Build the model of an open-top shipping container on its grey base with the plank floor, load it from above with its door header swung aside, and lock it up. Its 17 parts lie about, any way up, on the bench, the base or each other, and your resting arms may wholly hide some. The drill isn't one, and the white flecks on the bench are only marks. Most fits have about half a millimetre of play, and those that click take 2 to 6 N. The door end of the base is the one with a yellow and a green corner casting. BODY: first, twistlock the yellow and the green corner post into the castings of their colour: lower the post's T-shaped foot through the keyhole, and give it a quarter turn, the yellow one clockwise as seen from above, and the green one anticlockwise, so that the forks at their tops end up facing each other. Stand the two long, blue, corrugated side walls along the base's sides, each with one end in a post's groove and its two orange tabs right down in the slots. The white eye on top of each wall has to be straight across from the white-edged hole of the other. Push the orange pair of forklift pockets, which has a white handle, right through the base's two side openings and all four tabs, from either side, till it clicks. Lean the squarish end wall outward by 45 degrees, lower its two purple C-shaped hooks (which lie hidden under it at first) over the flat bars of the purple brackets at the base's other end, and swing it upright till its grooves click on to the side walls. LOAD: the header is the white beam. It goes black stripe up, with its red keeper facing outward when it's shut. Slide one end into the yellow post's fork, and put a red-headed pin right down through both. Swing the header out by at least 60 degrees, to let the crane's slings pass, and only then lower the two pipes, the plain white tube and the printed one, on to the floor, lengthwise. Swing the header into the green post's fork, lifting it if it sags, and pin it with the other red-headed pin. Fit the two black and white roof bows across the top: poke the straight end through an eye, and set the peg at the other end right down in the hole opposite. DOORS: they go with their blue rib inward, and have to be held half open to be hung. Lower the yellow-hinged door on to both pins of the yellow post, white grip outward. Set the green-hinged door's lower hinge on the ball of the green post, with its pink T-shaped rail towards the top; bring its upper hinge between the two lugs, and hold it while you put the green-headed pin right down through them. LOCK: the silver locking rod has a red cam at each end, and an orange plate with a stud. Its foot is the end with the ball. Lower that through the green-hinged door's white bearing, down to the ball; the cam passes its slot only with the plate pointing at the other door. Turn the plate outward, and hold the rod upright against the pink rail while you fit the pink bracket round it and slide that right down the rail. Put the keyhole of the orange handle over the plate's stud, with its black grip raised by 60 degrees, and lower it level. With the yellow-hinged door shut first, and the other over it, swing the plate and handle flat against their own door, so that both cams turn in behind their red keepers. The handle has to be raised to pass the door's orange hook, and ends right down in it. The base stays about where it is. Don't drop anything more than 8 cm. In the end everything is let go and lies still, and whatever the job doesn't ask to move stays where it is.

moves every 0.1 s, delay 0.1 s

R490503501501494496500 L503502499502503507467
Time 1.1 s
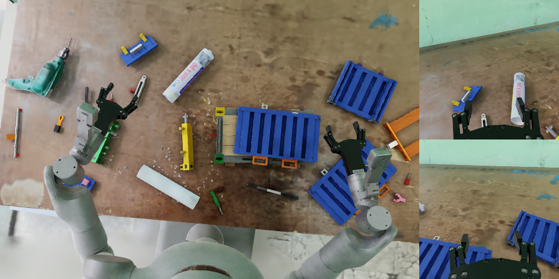C583 R596735289485527595599502515071e572762168 L443734312542526587590500457071e420759189

R479506503503489491500 L506503498504506513467
R475510502502486490500 L510506497504508516477
R475512500502486490500 L512507497504509516494
R477511499502486489500 L515508496504510515500
R477512498501486489500 L516510496504510515500
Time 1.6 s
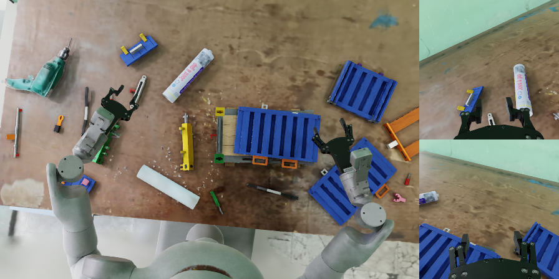C583 R583738289466525591590482539071e578760165 L449736311546531583579528445038e410754188

R480511498501487489500 L518511495504511515500
R481510498501487489500 L519512495504512514500
R481509498501486489500 L519513494503512514500
R482508499502486489500 L519515493503512514500
R482507499503487489500 L520515493504512513500
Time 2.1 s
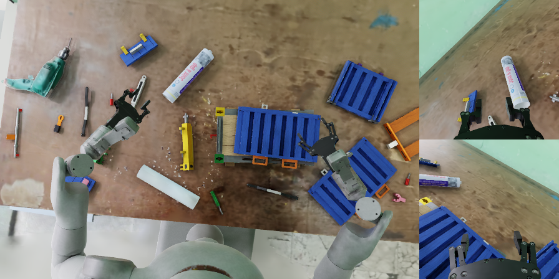C583 R574742288452530583575466556071e586757163 L457741309553537576559549435038e402749189

R481507498503487489500e524488499 L519516492504513513500
R479508497503486489500e526486498 L519517491504513513500
R479510495503486489500 L518516491504513512500
R478510494503486490500 L518516490504513512500
R478510493504486490500 L516516490504513512500
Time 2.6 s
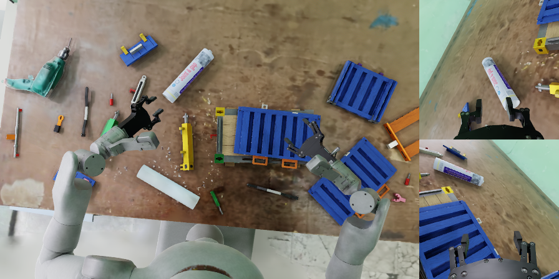C583 R563746286439534571552449569071e595752164 L466749304560544566530564429038e396743192

R478511491504486491500e520486499 L515516489504514512500
R477513489504486491500e522484499 L513516490505514512500
R478516486503485491500 L512516490505514512500
R478516485504485492500 L511517489505513511500
R488509491502491495500 L510515489505513511500
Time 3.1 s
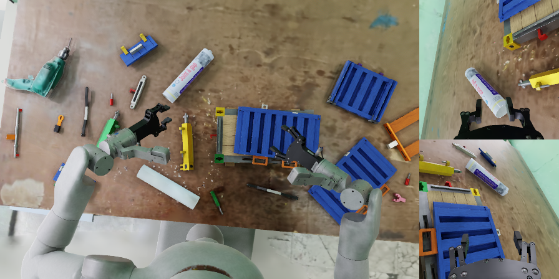C583 R551752280428539557525437574071e602747164 L473757299565552555499573432038e391738196

R496504497500497498500e513489499 L509515489505514511500
Re514488498 L507513489506514511500
R501503499 L505513489506513511500
R501502499 L505513489505513511500
L504512490505514511500
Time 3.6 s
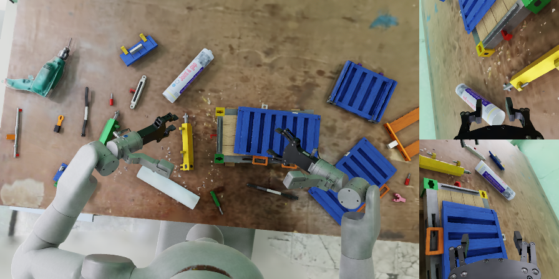C583 R550752279427540555521437575071e605744165 L477764293566561544468576443038e388734200

L502510491506514511500
Re507493499 L501509491507513511500
Re508492498 L501508491507513511500
R500502499 L501507491507513511500
L500506492507513511500
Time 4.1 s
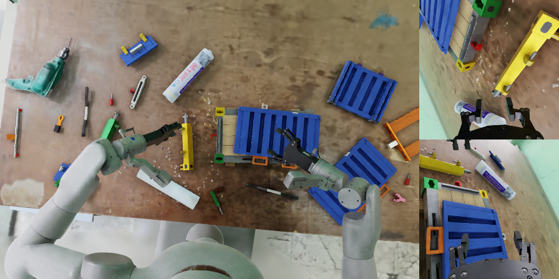C583 R551752279427540555522437574071e607743164 L477769289563569536442573463038e387731203

L500505492506513510500
L500502496504508506500
L499501497504507506500
L498502495506510508500
L499501495505509507500
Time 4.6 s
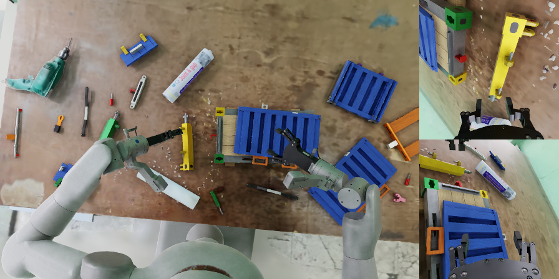C583 R550753279427540555522437574071e607742164 L477771286559574532427566481038e386729206

L499501495505509507500
L497501495507511509500
L498500497505508506500
L500499499501503502500
hold
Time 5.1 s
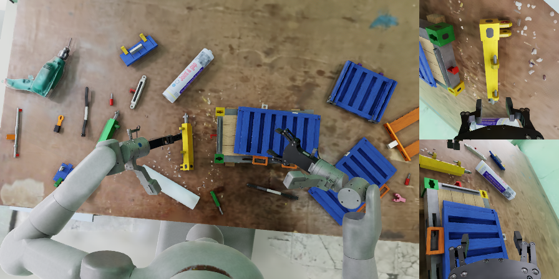C583 R550753279427540555522437574071e607742164 L476772284555578530419559495038e386728208

hold
hold
hold
L507509501
L513517502
L511513501
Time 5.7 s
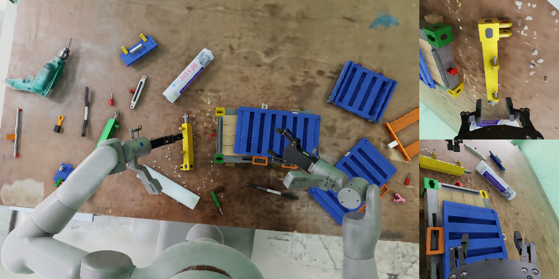C583 R550753279427540555522437574071e607742164 L478775284555578530419559496038e388730209

L508510503
L507511505
L508510503
L507507503
L506507503
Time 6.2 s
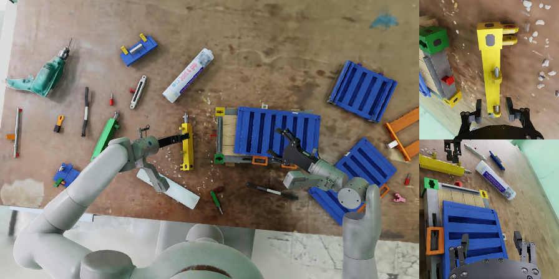C583 R550753279427540555522437574071e607742164 L482780286555578530419558495038e392735210

L506506503
L505506502
L504505502
L504504502
L503503502
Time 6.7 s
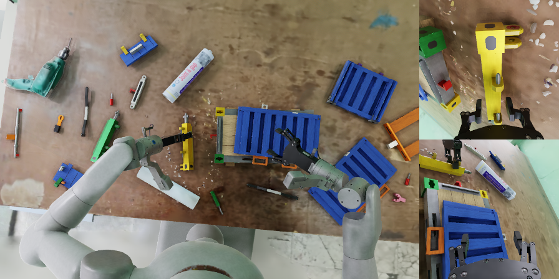C583 R550753279427540555522437574071e607742164 L484783287555578530419559495038e394737211

L502502502
L502502501
L501501501500500500485
L501500500500500500485
L500499500500500500489
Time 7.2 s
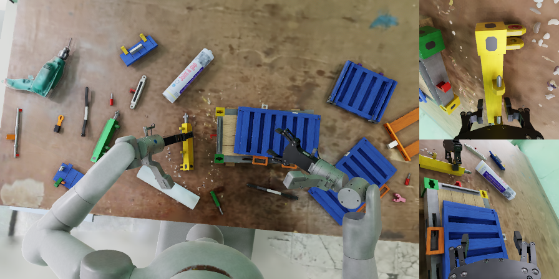C583 R550753279427540555522437574071e607742164 L484784287555578530419559495025e395738211

hold
hold
hold
hold
L500500501500500500477
L501501501500500500477
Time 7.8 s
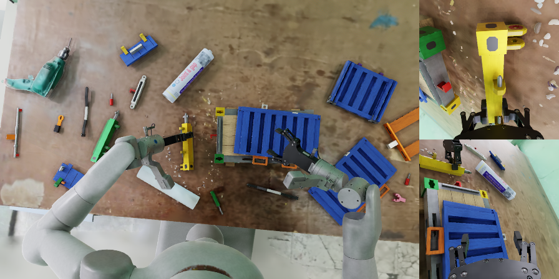C583 R550753279427540555522437574071e607742164 L485784287555578530419559495022e395738212

L501501501500499500478
L500501500500500500478
L500501500500500500478
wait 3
L500497500
L500492500
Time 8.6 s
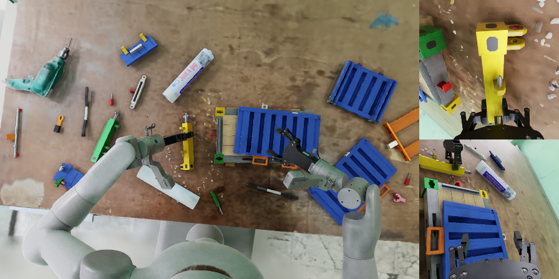C583 R550753279427540555522437574071e607742164 L485784287555578530419559495022e395738212

L500480500
L501468502
L501461503
L501462503
L501475503
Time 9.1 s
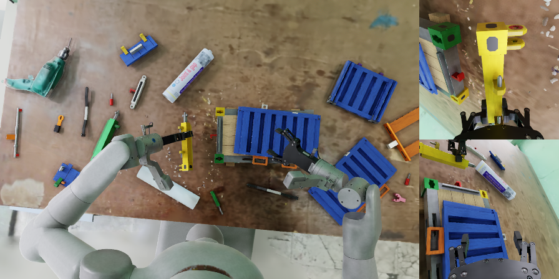C583 R550753279427540555522437574071e607742164 L484772287554579529419558494022e394735214

L502488503
L501496501
L502496501e498496502
L502496501
L501496500
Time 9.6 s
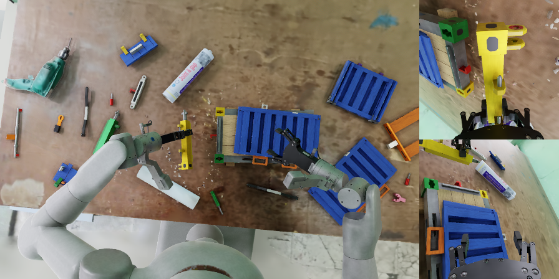C583 R550753279427540555522437574071e607742164 L484770287554579530419558495022e393734216

L501498500
hold
hold
hold
L503499499e500500500
L510497497499500496490e501502501
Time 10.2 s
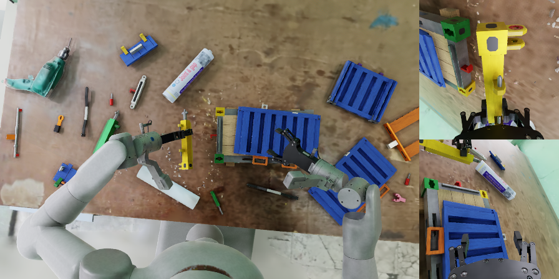C583 R550753279427540555522437574071e607742164 L485769287555578530419559495022e393734216

L520493494497501491490e503504500
L530490491495500486490e505506500
L538487489494500483490e507508500
L544481487493500479490e509510500
L547475488492499476490e510512499
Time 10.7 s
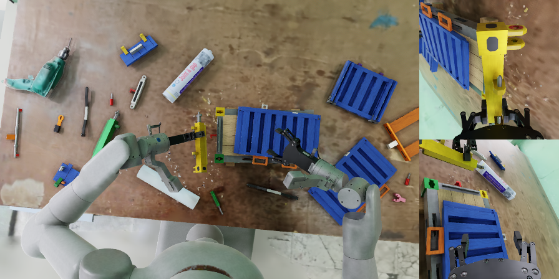C583 R550753279427540555522437574071e607742164 L501762284574563524437577490022e396737216

L548468489490498473490e512513499
L548462491489497470490e514514499
L545456495488495469490e515515499
L539452500487493468490e516516499
L532449506486492467490e518516498
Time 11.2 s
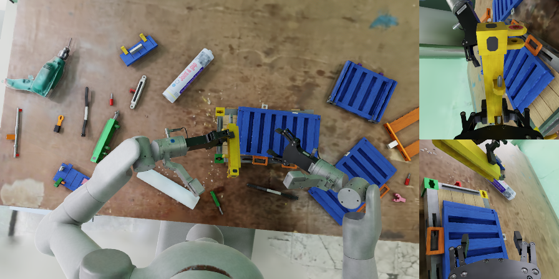C583 R550753279427540555522437574071e607742164 L524740282595520524488595470022e403743216

L524451511485490467490e519516498
L516455518484488467490e520516497
L508461523483487468490e521516497
L500469528482485470490e522515497
L494479531481484472490e523515496
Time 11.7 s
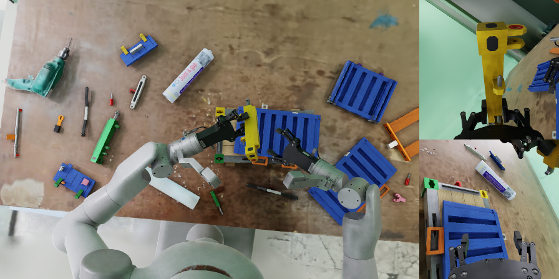C583 R550753279427540555522437574071e607742164 L530717293584475548550571451022e412751215

L490491531480483475490e524514495
L487502531480483477490e524513495
L486512527480483480490e524512495
L486522523479482483490e524511494
L488529517479483486490e524510494
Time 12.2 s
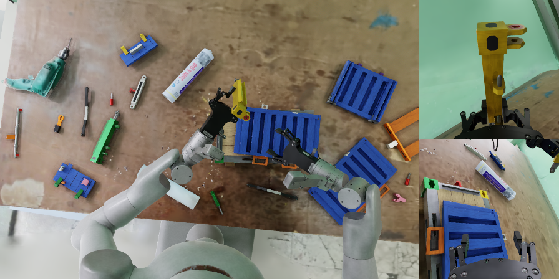C583 R550753279427540555522437574071e607742164 L521719310549471582587526457022e424757213

L490534511480484489490e524509494
L491537505481484492490e523508494
L494538499481486494490e522507494
L496536494483488496490e521506494
L497533491485489497490e519505494
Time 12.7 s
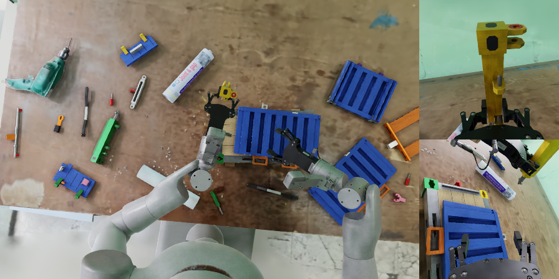C583 R550753279427540555522437574071e607742164 L514739314520499598598502480022e435761211

L499531488486490499490e518504495
L501527486487492500490e516503495
L502522486489494501490e514503495
L501518487491495501490e512502496
L501514489493496501490e509501497
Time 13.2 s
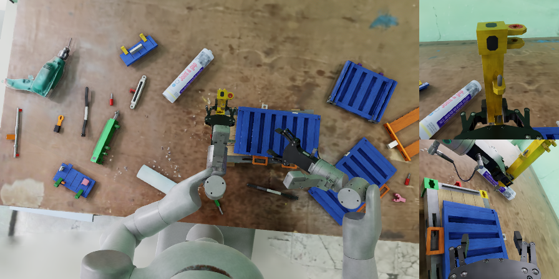C583 R550753279427540555522437574071e607742164 L513752308504521598600499496022e442762208

L502509492496498501490e507501497
L503504494498499500490e504501498
L502501497e502500499
L503499498
L502498499
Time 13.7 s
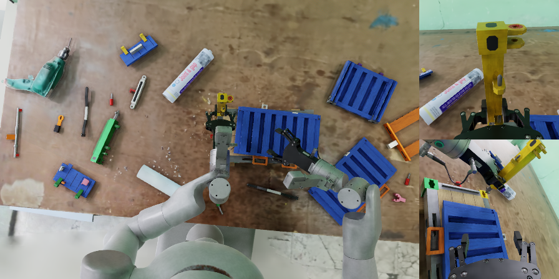C583 R550753279427540555522437574071e607742164 L513755306502525597600500498022e444763208

L502498499
L502499499
L502498499
L502498500
L501499500
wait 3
L499502499499500500490
L498505499498500501490
L499505500
L498502501e502501495
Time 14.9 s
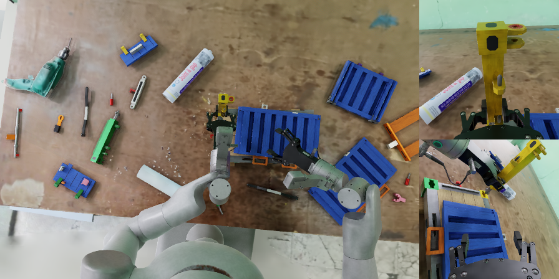C583 R550753279427540555522437574071e607742164 L513756305502526596600500498022e444763207

L498504501e503502492
L499506500
L499508500
L499507500
L499507500
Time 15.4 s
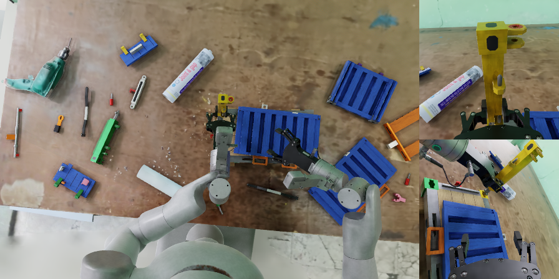C583 R550753279427540555522437574071e607742164 L513758305502526596600500498022e445763205

L499508500
L499508500e502502491
L500508500e502502491
L499508500
L500509500
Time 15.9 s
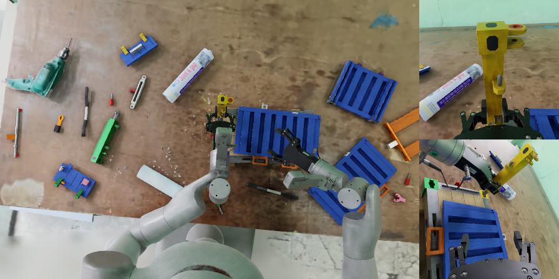C583 R550753279427540555522437574071e607742164 L513761305502526597600500498022e445764203

L500508500
L499508500
L500508500
L500508499
L500508499
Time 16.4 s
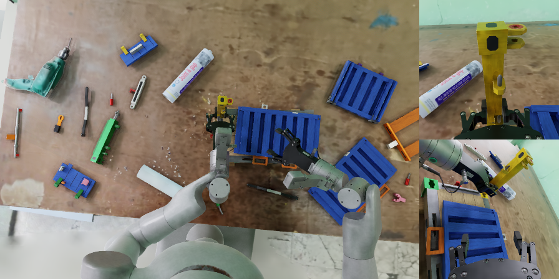C583 R550753279427540555522437574071e607742164 L513764305502526596600500498022e445764203

L500508500
L500508500
L500508499
L499505499
L500503499
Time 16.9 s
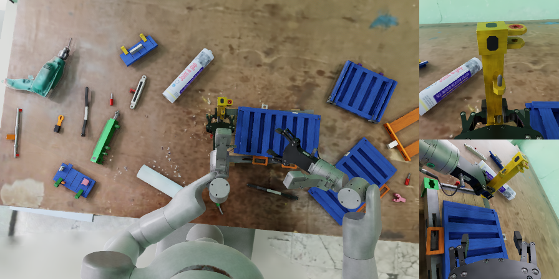C583 R550753279427540555522437574071e607742164 L513766305502526596600500498022e443763202

L500502500
L500502500
L500502500
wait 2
L500501500500507500490
L500500500500514500490
L499500499499518500490
L499500499499518500490
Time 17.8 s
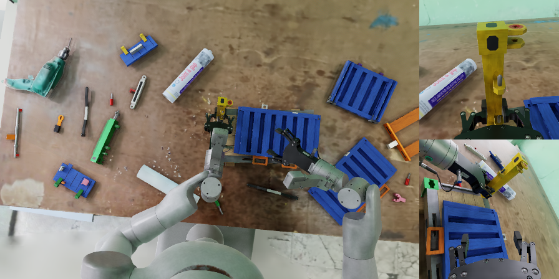C583 R550753279427540555522437574071e607742164 L513767305517527595598500482022e434762204

L499500499500517500490
L499500500500517500490
L499500500500517500490
L499500500500517500490
L499500500500517500490
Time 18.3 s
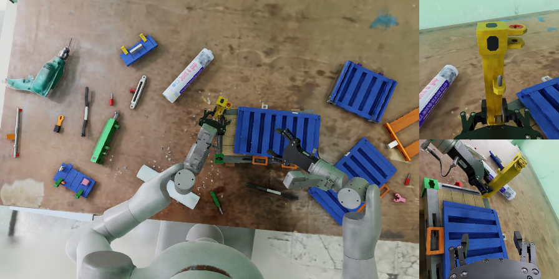C583 R550753279427540555522437574071e607742164 L513767305545527585588500453022e416755207

L499500500500518500490
L499500500500518500490
L499500500500517500490
L499500500500517500490
L499500500499517501490
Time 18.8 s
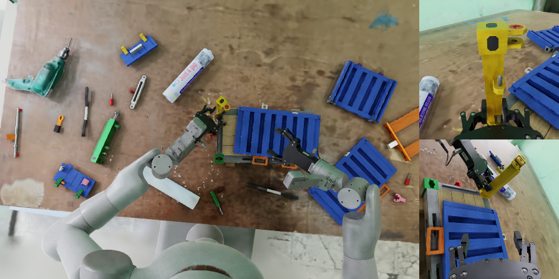C583 R550753279427540555522437574071e607742164 L513767305570526567569500428022e404746213

L499500500499517501490
L499500500500517500490
L500500501500517500490
L500500501500517500490
L500500501499517500490
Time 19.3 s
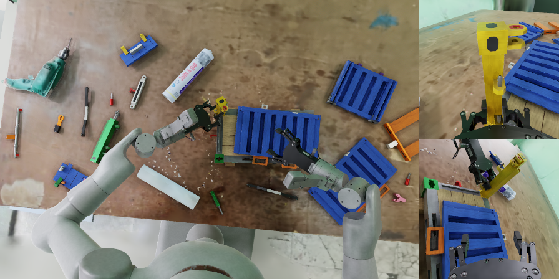C583 R550753279427540555522437574071e607742164 L512767305586527543544500410022e401740221

L499500501499517500490
L500500501500517500490
L500500501500517500490
L500500501499517500490
L500500501499517500490
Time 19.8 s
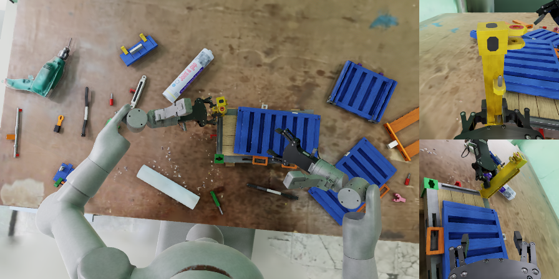C583 R550753279427540555522437574071e607742164 L512767305595527514515500401022e406737231

L500500501500518500490
L500500501500518500490
L501500501500510500490
hold
hold
